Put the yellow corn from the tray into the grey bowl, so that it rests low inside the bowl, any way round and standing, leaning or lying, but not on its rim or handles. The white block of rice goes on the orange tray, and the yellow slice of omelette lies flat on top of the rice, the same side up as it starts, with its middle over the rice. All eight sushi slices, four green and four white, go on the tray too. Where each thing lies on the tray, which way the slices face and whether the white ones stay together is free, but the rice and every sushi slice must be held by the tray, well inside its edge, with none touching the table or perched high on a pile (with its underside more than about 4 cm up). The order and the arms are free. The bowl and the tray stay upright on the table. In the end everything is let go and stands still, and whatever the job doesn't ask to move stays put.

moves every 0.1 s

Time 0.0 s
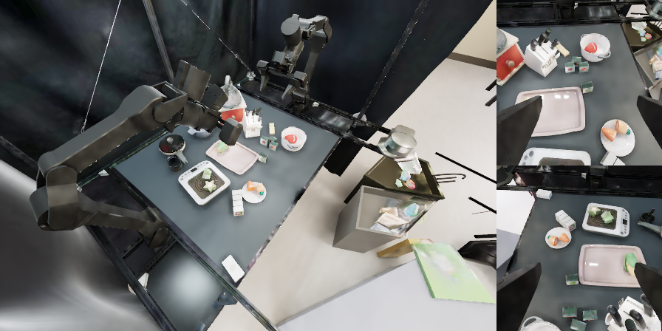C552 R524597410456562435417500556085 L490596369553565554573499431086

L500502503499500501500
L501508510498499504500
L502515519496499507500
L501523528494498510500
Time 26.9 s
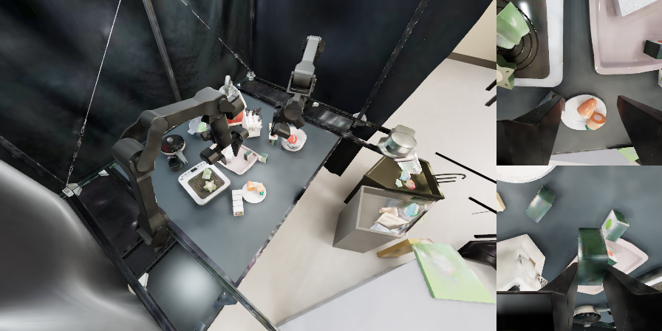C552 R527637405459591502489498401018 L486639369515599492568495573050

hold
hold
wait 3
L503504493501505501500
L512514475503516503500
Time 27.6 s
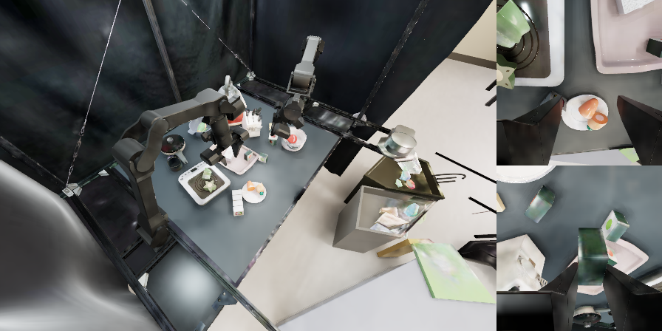C552 R527637405460591502489498401018 L487641366514599492571496570050

L520526453505529505500
L520532438507539507500
L512534434508541507500
L505529443507536505500
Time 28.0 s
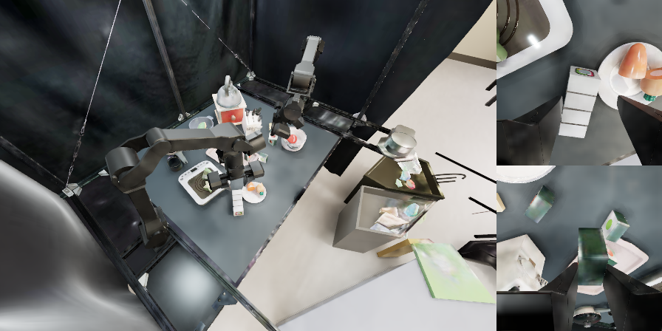C552 R527637405460591502489498401018 L493653342502600496597499525050

L500520463505523504500
L499508486502509502500
L500501497
hold
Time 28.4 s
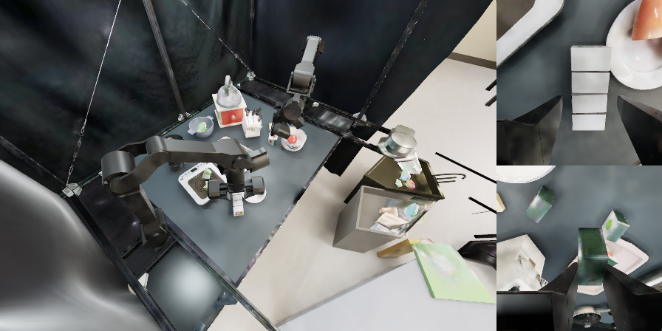C552 R527637405460591502489498401018 L493656336499600499599501511050

hold
hold
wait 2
L500505500
L501510500
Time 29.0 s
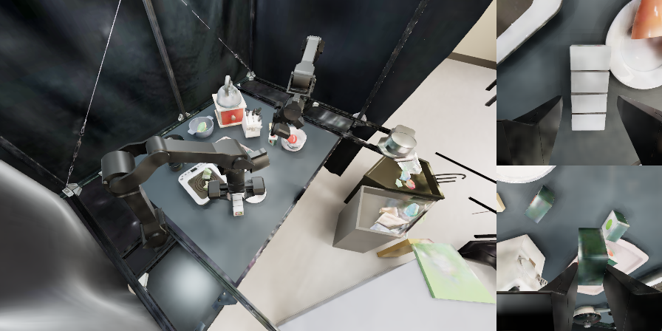C552 R527637405460591502489498401018 L493657336500600500599500511050

L500514500
L500515500
L500515500
L500514500
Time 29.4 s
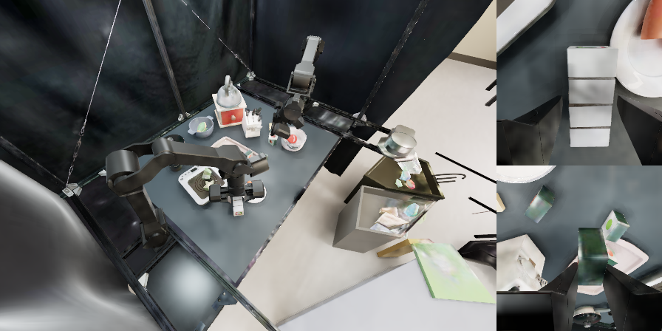C552 R527637405460591502489498401018 L493662336500600500599500511050

L500510500500500500477
L500507500500500500477
L500503500500500500489
L499502499500500500494
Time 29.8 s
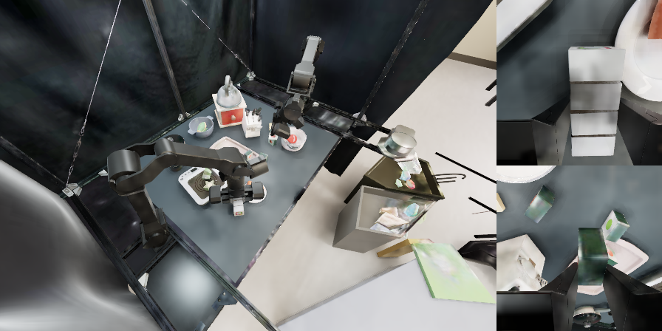C552 R527637405460591502489498401018 L493664336500600500599500511033

L500501500500500500494
L500502500500500500494
L498488501500501500504
L496474501
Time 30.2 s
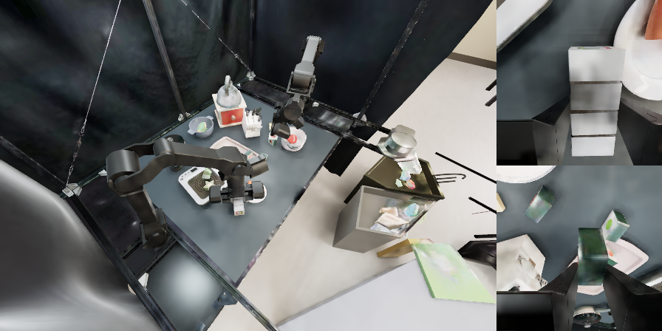C552 R527637405460591502489498401018 L493663336501600500599499511033

L483466512501509500500
L468465521501516501500
L462466526501520501500
L461466526501520500500
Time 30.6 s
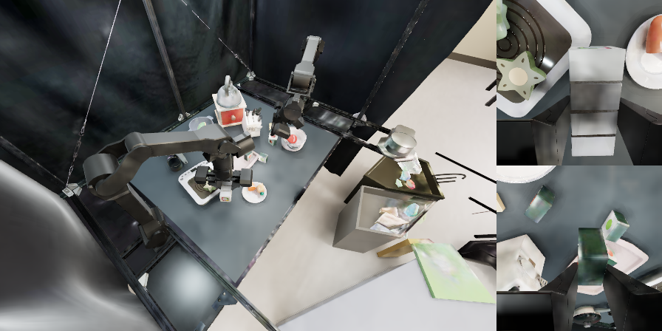C552 R527637405460591502489498401018 L481647344500600500599500489033

L461466525501520500500
L462465525501519500500
L462465524501520501500
L462465524501519501500
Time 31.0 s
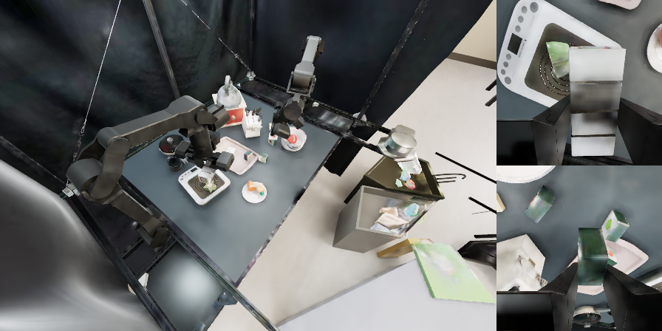C552 R527637405460591502489498401018 L466633354500600500593500463033

L478479515501512500500
L493493505500504500500
hold
hold
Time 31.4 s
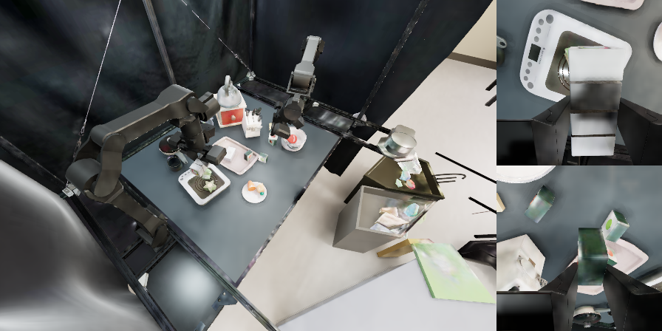C552 R527637405460591502489498401018 L462630357500600500590500457033

hold
hold
R496501495
R483505484499500500500
R466510472498500501500
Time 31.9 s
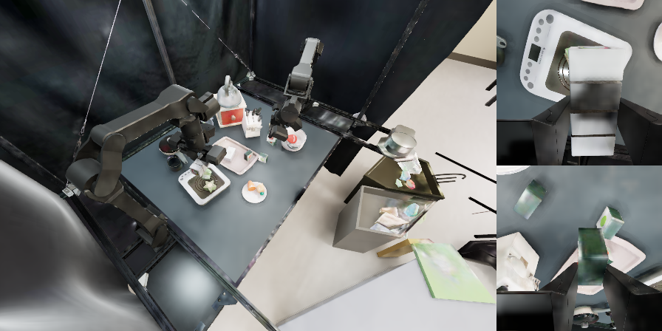C552 R523639400460591502489497401018 L462630357500600499590500457033

R451516464497500501500
R441523463497500502500
R436527467497500502500
R439527474497500503500
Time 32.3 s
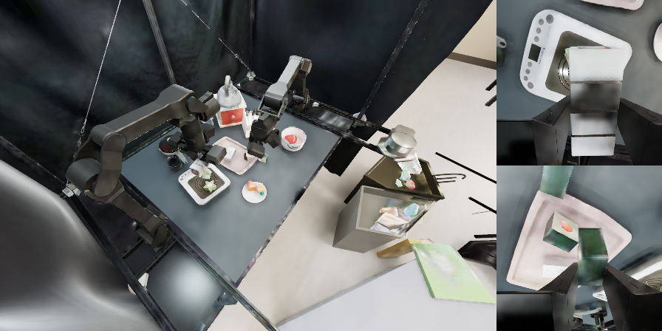C552 R503647388458591499489494401018 L462630357500600499590500457033

R450524482498500502500
R468516490
R487507496
R498501499
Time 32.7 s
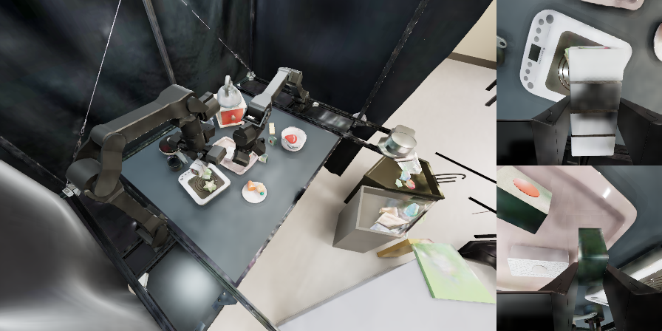C552 R489655384457590497490492401018 L462630357500600499590500457033

hold
hold
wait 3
R499505500
R499511500
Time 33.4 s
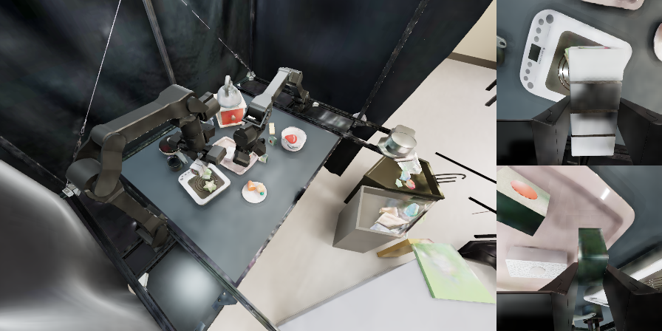C552 R489656383457590497490492401018 L462630357500600499590500457033

R499515500
R500514499
R500509500
R500504500
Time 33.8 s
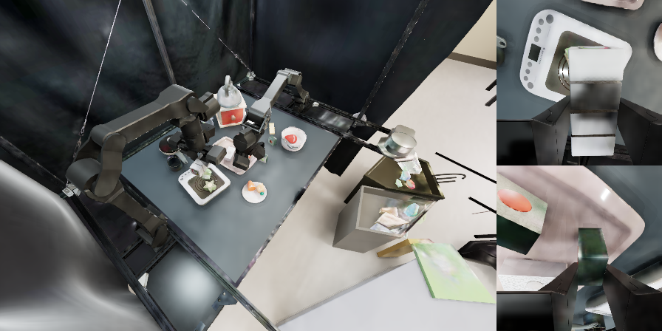C552 R489660384457590497490492401018 L462630357500600499590500457033

R501502500500500500517
R500501500500500500516
R500501500500500500511
hold
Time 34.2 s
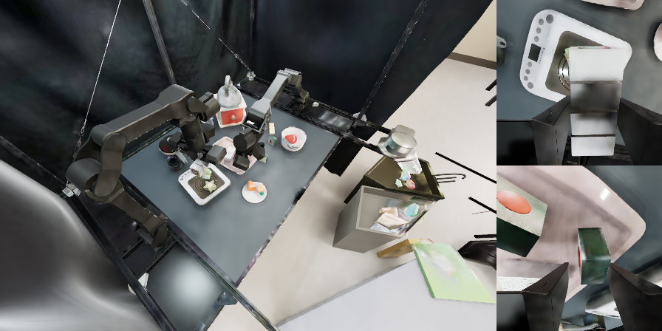C552 R489661383457590497490492401034 L462630357500600499590500457033

R501489501
R501477501
R514470511499502498500
R527472523498505496500
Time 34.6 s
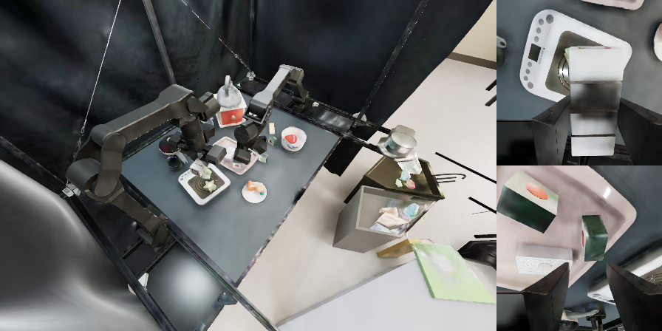C552 R492652386458591497488491401033 L462630357500600499590500457033

R535474528498506495507
R534474528499506495507
R534473527499505495505
R534473528499505495500
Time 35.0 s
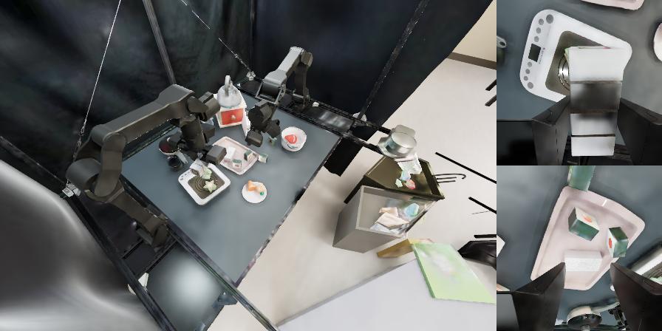C552 R504642396463593499480491403040 L462630357500600499590500457033

R534473528498506495500
R535473527498506495500
R521484516499503497500
R507495506
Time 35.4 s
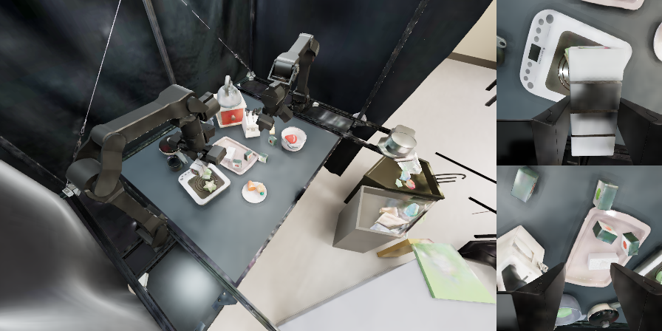C552 R516631405468595499472489405040 L462630357500600499590500457033

hold
hold
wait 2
R503504501500502498500
R508514504498506494500
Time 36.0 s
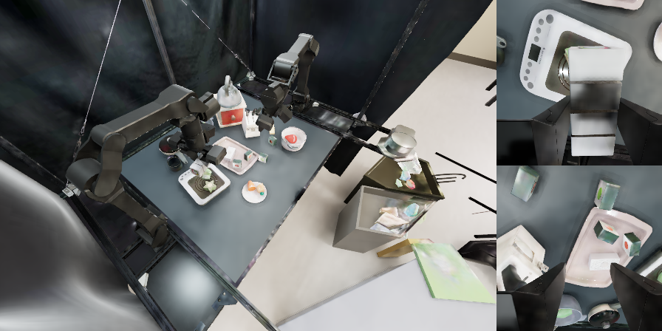C552 R516633406470595499471490405040 L462630357500600499590500457033

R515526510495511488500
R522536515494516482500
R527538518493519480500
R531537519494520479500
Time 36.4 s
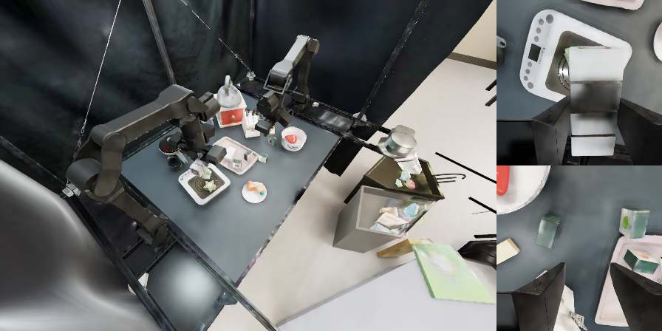C552 R525646412492600496448492415040 L462630357500600499590500457033

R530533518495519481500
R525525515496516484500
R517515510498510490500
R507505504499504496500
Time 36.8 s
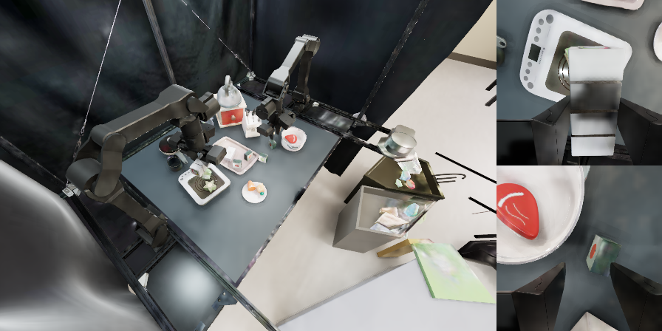C552 R534655418510599491432500427040 L462630357500600499590500457033

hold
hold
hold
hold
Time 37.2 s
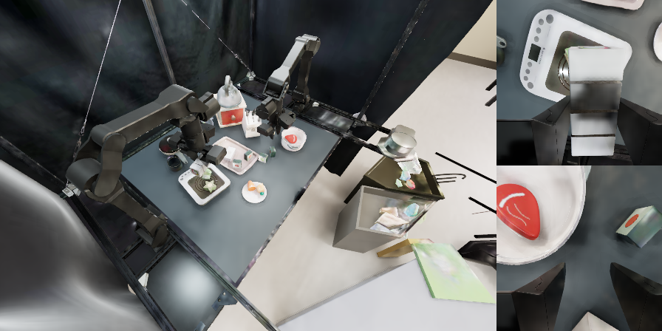C552 R534655418510599491432500427040 L462630357500600499590500457033

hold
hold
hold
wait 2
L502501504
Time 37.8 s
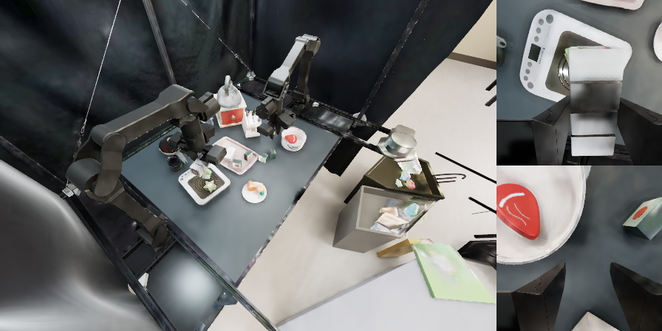C552 R534655418510599491432500427040 L462630357500600499590500457033

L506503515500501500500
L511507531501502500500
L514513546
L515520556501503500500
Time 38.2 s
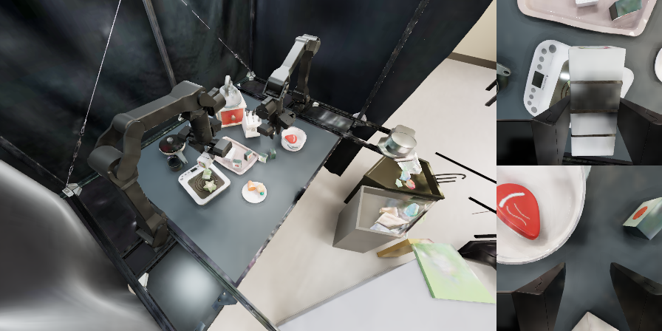C552 R534655418510599491432500427040 L467634370500600500589500455033

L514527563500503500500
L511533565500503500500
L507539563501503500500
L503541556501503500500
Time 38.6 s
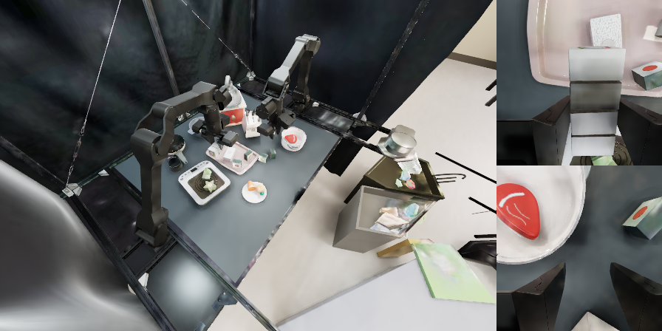C552 R534655418510599491432500427040 L470649395500600499587500451033

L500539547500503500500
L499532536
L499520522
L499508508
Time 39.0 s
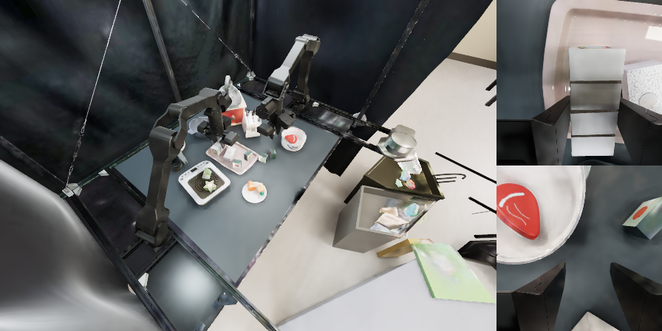C552 R534655418510599491432500427040 L470661407500600499586500449033

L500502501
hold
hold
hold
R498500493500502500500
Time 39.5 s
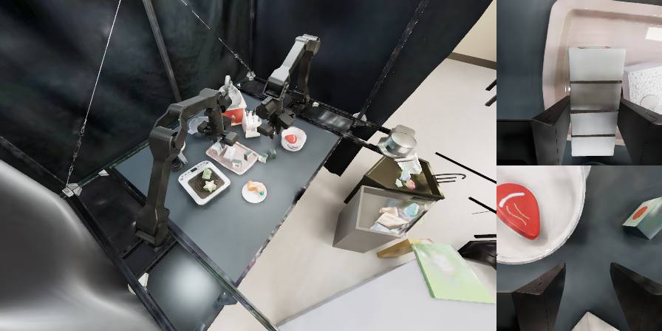C552 R534655417509599491432500427040 L470661407500600499586500449033

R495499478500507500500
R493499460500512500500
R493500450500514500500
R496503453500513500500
